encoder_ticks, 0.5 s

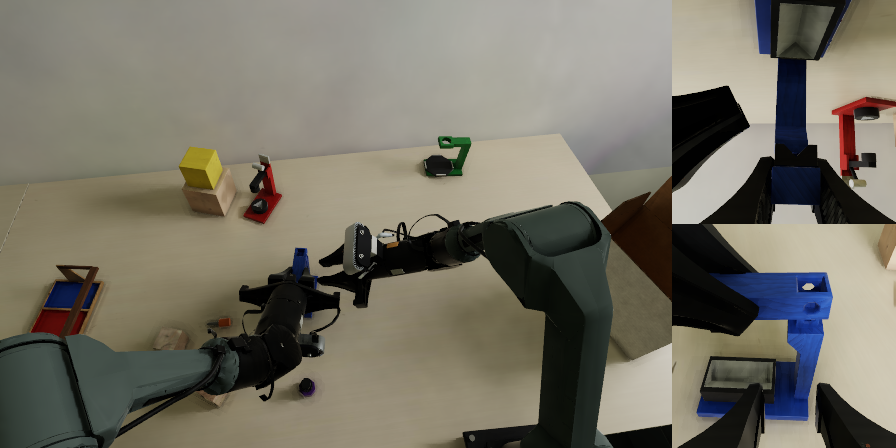R joints 12 128 -56 -83 -55 27, 350 -46 65, 15 86 -48, 99 -16 2, 33. L joints -60 113 -52 99 39 42, 325 5 107, 81 -14 -58, 17 99 0, 22. Camera 4 -34 723, 57 -5 -82, -9 -100 0
2180,3510,1412,1100,1423,2353,33,1364,3333,1456,3176,2492,2526,22

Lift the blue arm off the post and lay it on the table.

2180,3510,1412,1100,1423,2353,34,1366,3304,1452,3134,2489,2587,8
